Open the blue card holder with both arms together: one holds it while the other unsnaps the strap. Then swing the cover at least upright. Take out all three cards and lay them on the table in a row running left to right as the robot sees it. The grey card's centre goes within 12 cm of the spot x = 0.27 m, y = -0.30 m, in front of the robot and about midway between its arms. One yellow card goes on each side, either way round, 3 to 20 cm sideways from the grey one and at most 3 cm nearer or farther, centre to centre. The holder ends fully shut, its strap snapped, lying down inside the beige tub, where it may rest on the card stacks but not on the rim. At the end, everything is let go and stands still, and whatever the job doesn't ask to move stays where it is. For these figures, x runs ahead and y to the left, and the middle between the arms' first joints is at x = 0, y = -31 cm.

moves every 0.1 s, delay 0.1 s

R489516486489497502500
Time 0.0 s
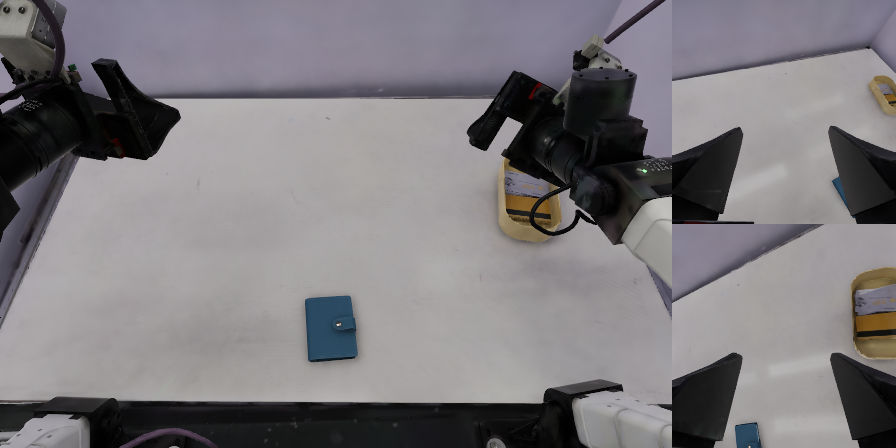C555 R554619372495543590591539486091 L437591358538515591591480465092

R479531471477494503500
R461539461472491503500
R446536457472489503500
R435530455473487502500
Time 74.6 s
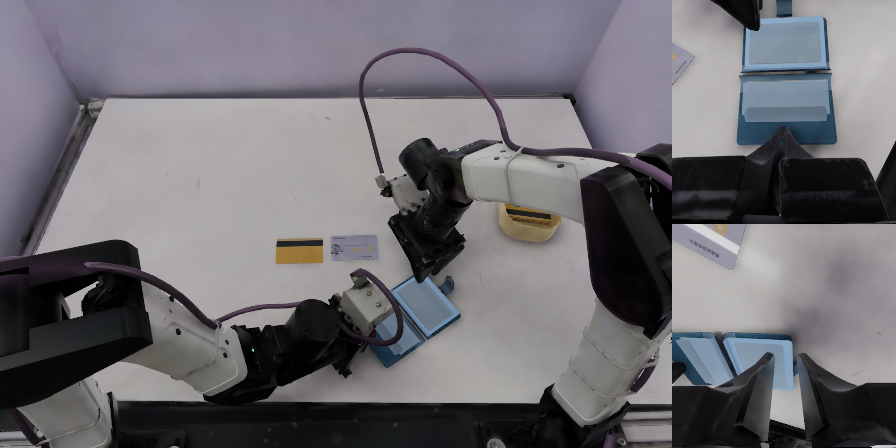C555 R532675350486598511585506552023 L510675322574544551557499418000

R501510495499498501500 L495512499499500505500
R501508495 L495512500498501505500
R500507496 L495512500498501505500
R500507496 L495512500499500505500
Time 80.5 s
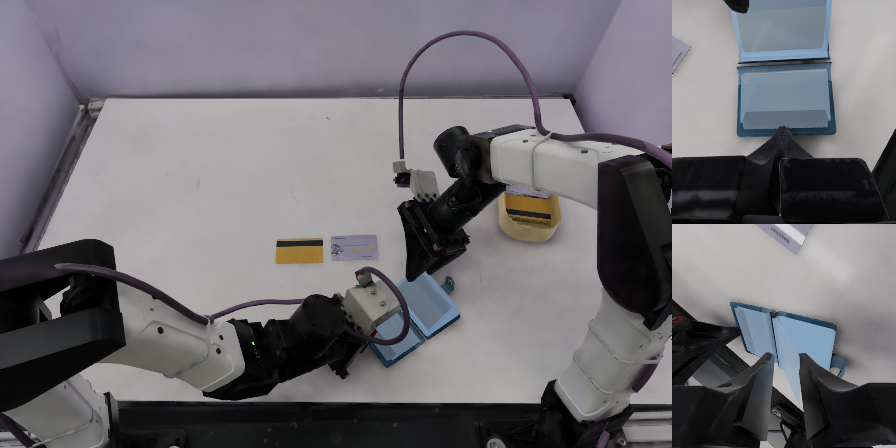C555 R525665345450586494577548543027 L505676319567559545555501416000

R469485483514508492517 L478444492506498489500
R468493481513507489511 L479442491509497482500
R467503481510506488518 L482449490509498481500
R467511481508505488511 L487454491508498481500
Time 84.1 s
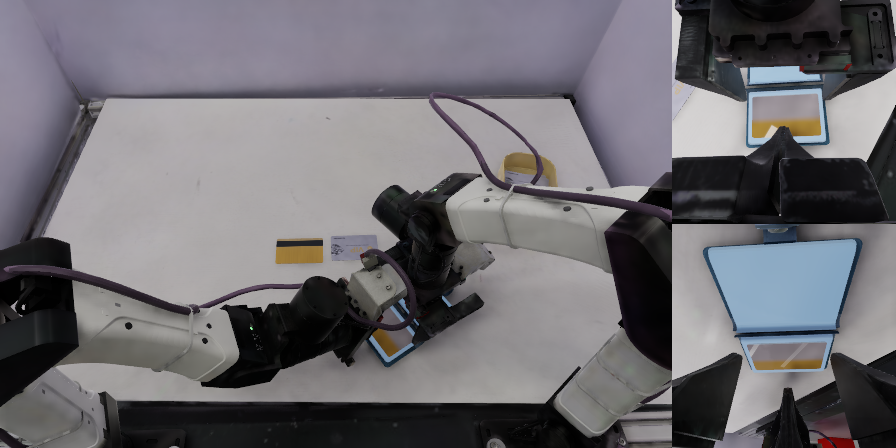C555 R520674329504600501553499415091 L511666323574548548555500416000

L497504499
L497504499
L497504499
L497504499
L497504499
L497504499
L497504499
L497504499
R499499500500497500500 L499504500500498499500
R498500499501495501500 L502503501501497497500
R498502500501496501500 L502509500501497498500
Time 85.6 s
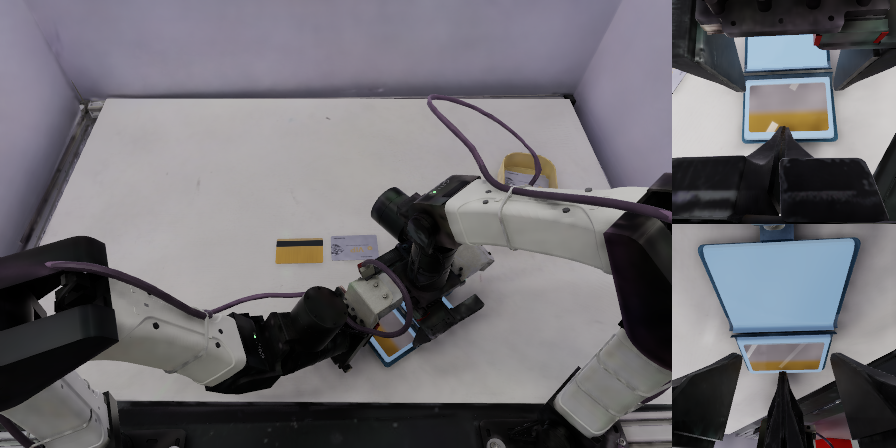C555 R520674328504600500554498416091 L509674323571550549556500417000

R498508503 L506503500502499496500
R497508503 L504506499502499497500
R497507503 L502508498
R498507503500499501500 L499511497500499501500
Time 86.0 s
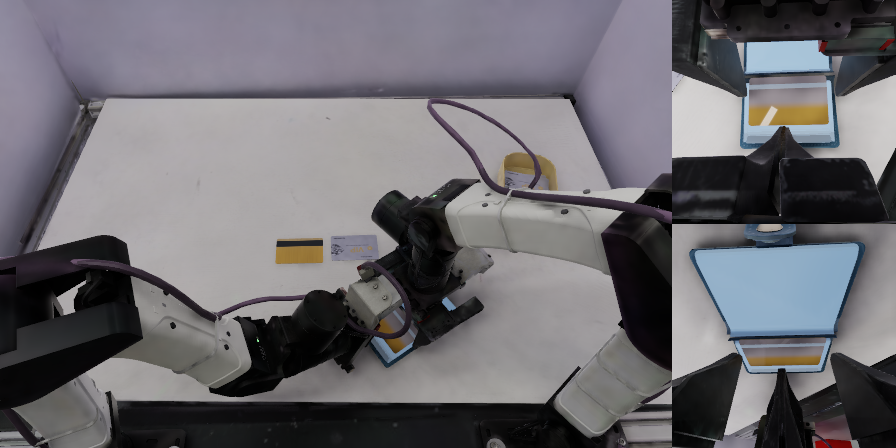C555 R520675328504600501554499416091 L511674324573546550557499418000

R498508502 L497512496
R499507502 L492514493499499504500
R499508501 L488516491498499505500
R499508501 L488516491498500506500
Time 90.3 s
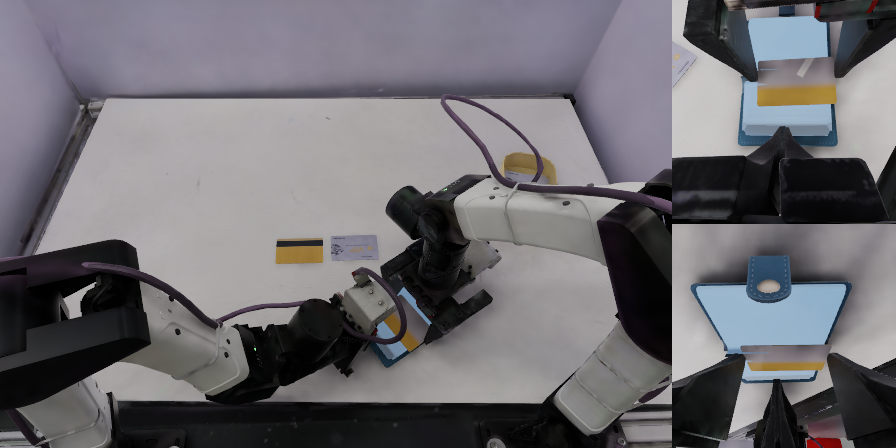C555 R528676330506600496557494418084 L507676321570551550558501418000

R517461535503476502500 L506471501492496499508
R507467545503468503500 L517472505488490491512
R502478548501463502500 L520473507483486490500
R501487546499459501500 L518472507479481490512
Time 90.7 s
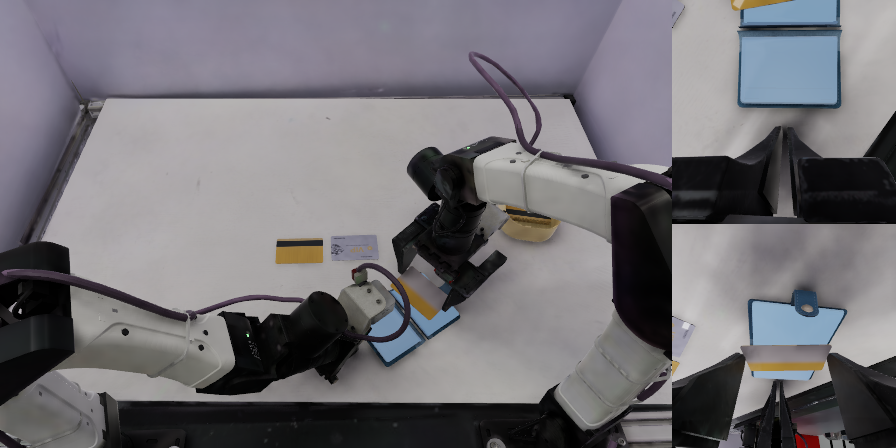C555 R531669343504600500574497432085 L502676318561565545562495422013

R500488545499457501500 L517471507476479491508
R499486547500457502500 L517469509474475490512
R498484550501457502500 L518467511474472490507
R497489548503460502500 L521465515474468490511
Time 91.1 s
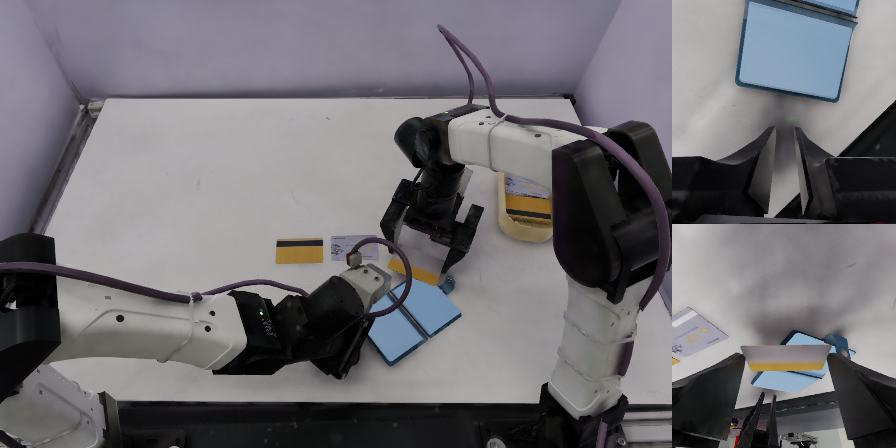C555 R529671359504600500594497465085 L500676315549579537578480441027

R496493544504462502500 L525464518475466489507
R498499529504468502500 L527466522477464490512
R498501520503473502500 L526469523478463491507
R499499512503484502500 L526472525479462493512
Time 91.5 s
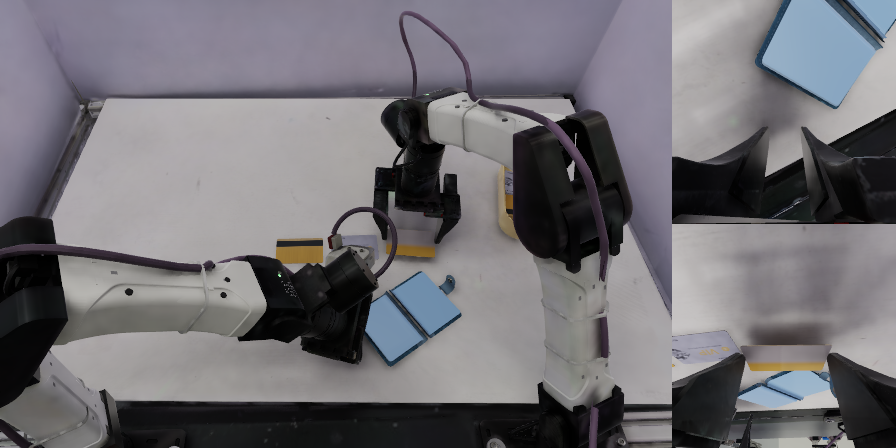C555 R529675368503600501600497497085 L499673315534590527593472476040

R497496511504493503500 L526474526480461494508
R495495511505498503500 L526476528483461494512
R495497509505499503500 L526477529485461495507
R496498507503499503500 L526479529487463496508
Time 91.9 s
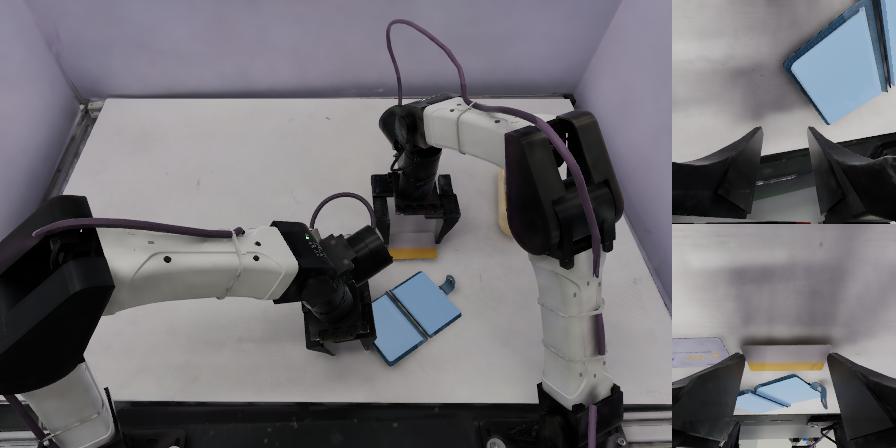C555 R529677369503600502600497503085 L500673317518597515596480517053

R498500504 L527480530489464496500
R498499502501500502500 L528483530493468496500
R499498500 L528485529495472496500
R499498500 L529486529500481494500
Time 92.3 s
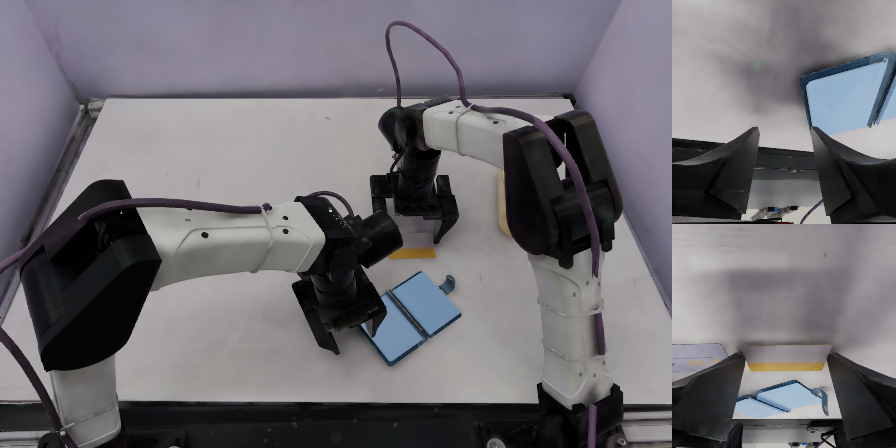C555 R529679369502600502600498503085 L501673319506600503587493548057

R499497500 L530487530504488491500
R499497500 L529487529507494489500
R499496500 L530486529509497488500
R500496501 L531484530509498487500
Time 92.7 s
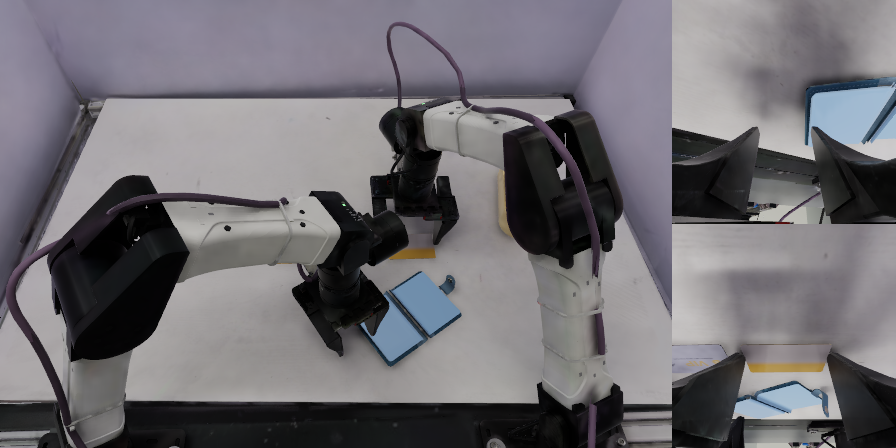C555 R529679369502600502600498503085 L501675320501600500584499555057

R500496501 L531482530510498487500
R500496501 L530481529510498486500
R499496500 L529481529510498486500
R499496500 L529482529510498487500
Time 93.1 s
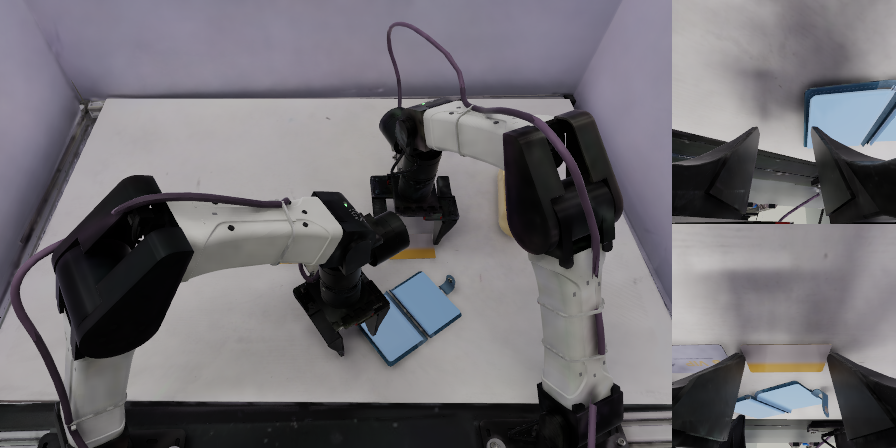C555 R529679369502600502600498503085 L501675320501600500583499555057

R499496501 L529482527509498487500
R500496501 L525485523508499488500
R500496501 L518492516507500492500
R500497500 L510497509505500495500
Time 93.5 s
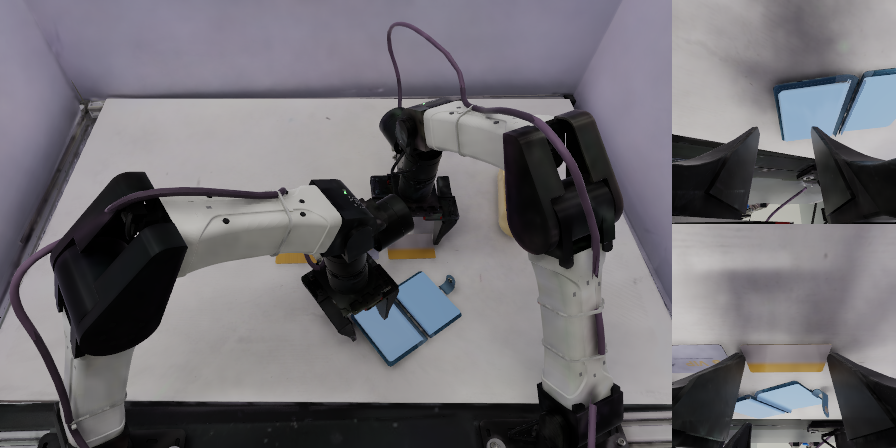C555 R529679369501600502600498503085 L507671326509599505582489557057

R499496500 L507498505503500497500
R499496500 L504498503
R499497501 L501499501
R500497501
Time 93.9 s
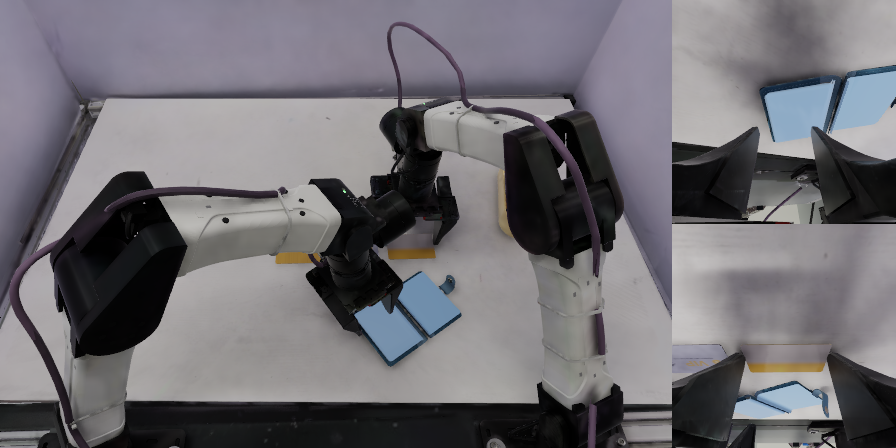C555 R529679369501600502600499503085 L508671327512599507581486556057

R500496501
R500496501
R499497500
R499497500
R499497500
R500497501
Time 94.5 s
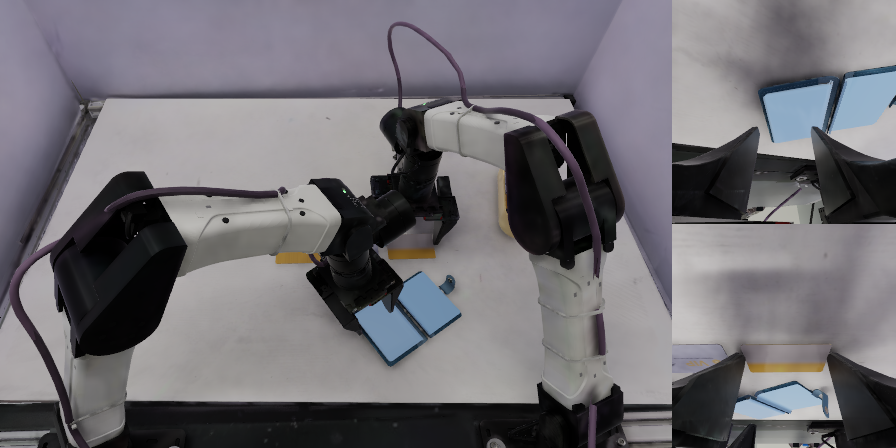C555 R529679369501600503600499503085 L508671327512599508581486556057

R500497501
R500497500500500500514
R499497500500500500508
R499497500500500500507
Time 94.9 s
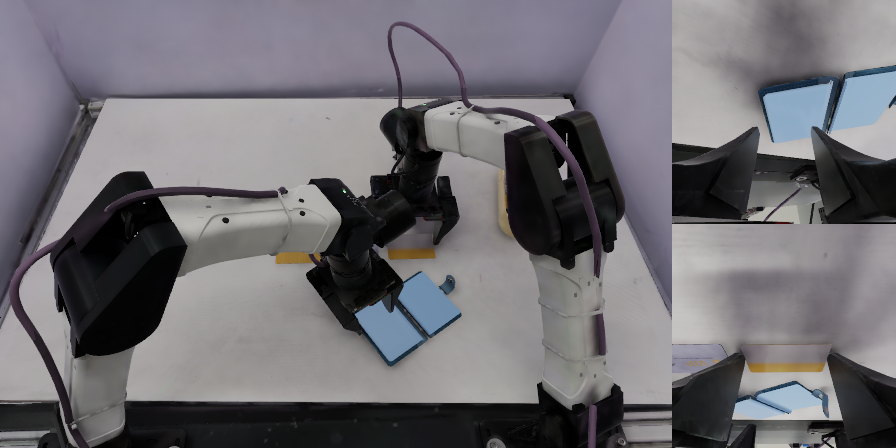C555 R529679369501600503600499503091 L508671327512599508581486556057

R499497501
R500497501
R499497502
R501490497498500499500
R503482493496500498500
R503473494497500498500
R501464500
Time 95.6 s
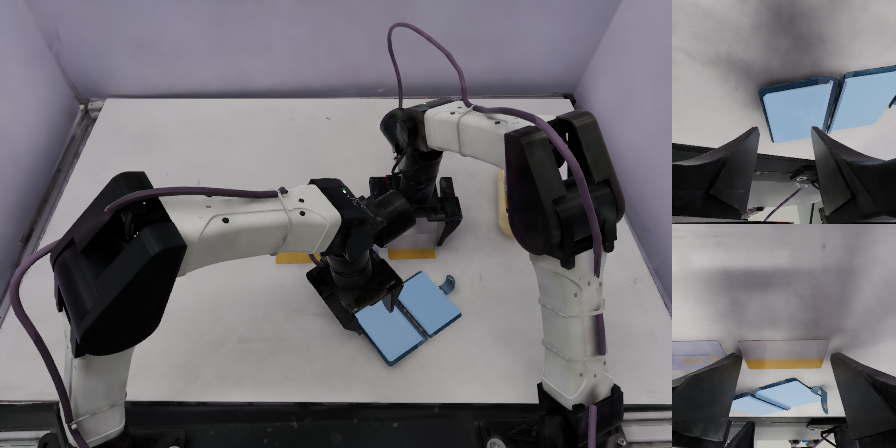C555 R530677368503600500600497503091 L508671327512599508581486556057

R498463502501502501500
R497464502502504502500
R496466500501516503490
R495465499500528505490
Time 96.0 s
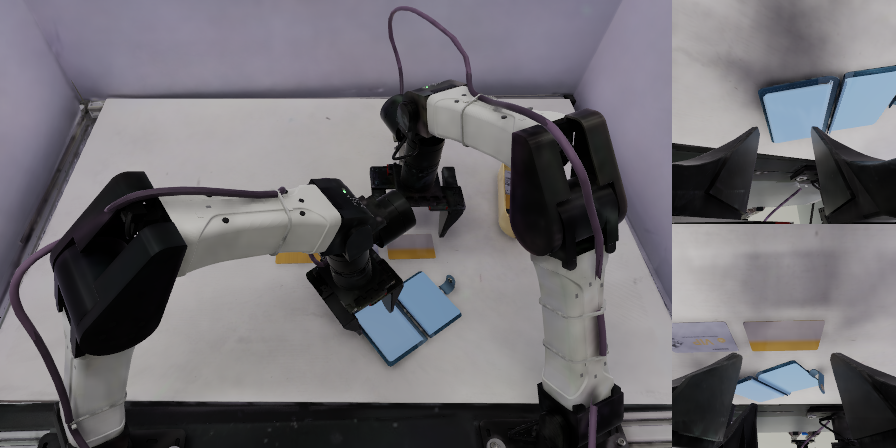C555 R529671368503600500600497501090 L508671327512599508581486556057

R498469489500540506482
R504473476500547508489
R511481461497551507482
R513489454495553507489
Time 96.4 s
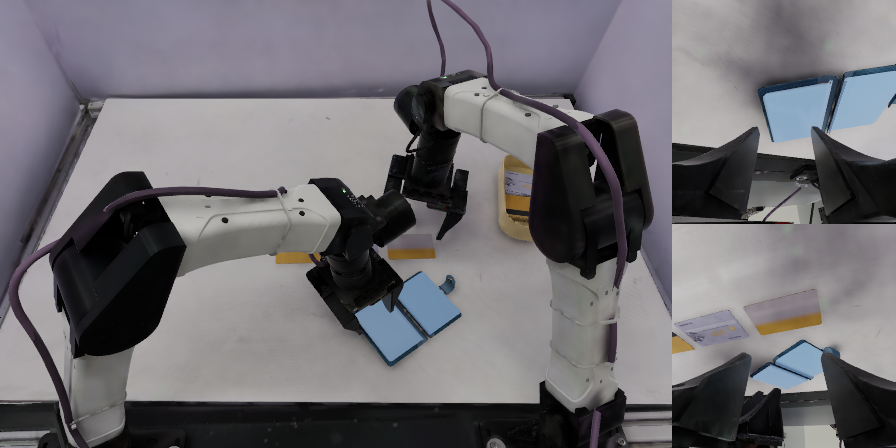C555 R531664361498600498593501465069 L508671327512599508581485556057

R512497457495551506482
R512503458495548506488
R509509466496539505490
R507512474497532504500
